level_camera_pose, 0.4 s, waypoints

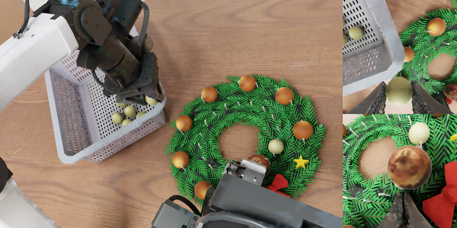R -133 669 245, 18 63 75, 86 28 -44, 0. L -274 548 408, 6 100 2, 100 -6 -3, 27. Camera 699, -33 79 52, 92 39 0
R467667311518563575586528456000 L431637352506600502600494497027

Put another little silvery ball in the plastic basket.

R467671309517568571587524456000 L398647356504600500597496474022
